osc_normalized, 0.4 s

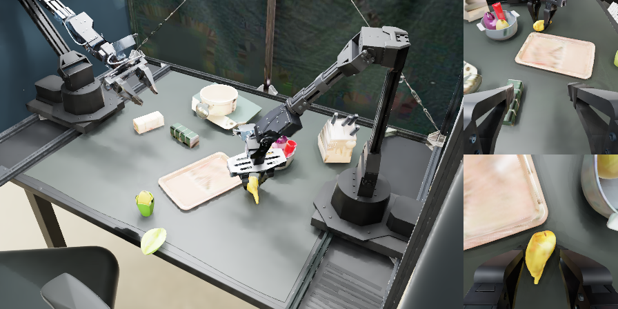R -39 -187 19, 17 19 -97, 75 -66 0, 35. L -15 169 174, -5 -85 -53, -100 8 -3, 55. Camera -810 -574 803, 68 40 -62, 51 -86 0

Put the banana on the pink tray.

[-0.010, 0.017, 0.232, 0.030, 0.006, -0.003, 1.00, 0.000, 0.000, 0.000, 0.000, 0.000, 0.000, -1.00]
